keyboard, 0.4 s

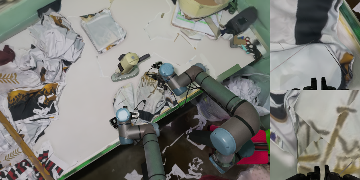R 183 1468 281, 0 100 0, -96 0 26, 10. L -51 1473 37, 0 100 0, -4 0 -100, 10. Camera 1518, 1 99 14, 100 -1 0

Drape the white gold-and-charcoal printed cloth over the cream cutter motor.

R> r10 x10 L> d1 r11 w1 x10
